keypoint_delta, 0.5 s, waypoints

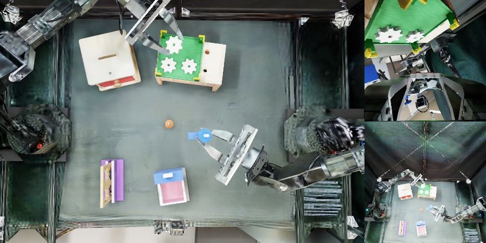R 61 605 1, -86 2 50, -50 0 -87, 17. L -9 651 241, 73 41 -54, 68 -37 63, 45. Camera 884, 2 100 6, 100 -2 0

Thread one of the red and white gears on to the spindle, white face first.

R500500500491500485509500514 L497470453494465485563444546
